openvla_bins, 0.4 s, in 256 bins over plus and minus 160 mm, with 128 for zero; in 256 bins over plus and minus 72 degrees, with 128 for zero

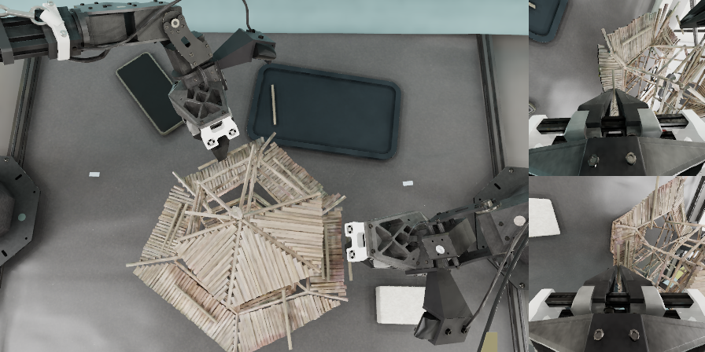R 124 104 655, -58 24 78, -81 -13 -57, 3. L -64 -35 693, 28 74 61, 38 50 -78, 3. Camera 803, 0 -28 -96

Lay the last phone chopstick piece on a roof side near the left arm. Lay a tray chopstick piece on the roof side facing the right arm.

128 128 128 128 128 128 0 128 128 128 128 128 128 0
